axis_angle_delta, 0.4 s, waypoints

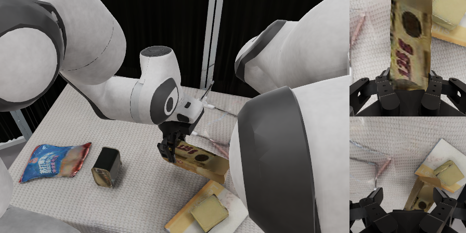R 434 -118 183, -1 35 -94, -100 -2 1, 85. L 410 67 107, -5 -16 -99, -97 24 1, 55. Camera -120 -48 819, 67 16 -72, 23 -97 0

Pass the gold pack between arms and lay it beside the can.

right position: -0.8 -4.7 1.9; rotation: -0.33 -0.93 -0.17 0.4; gripper: 8.5
left position: 0.2 1.8 -0.6; rotation: -0.03 0.00 -1.00 22.6; gripper: 1.5
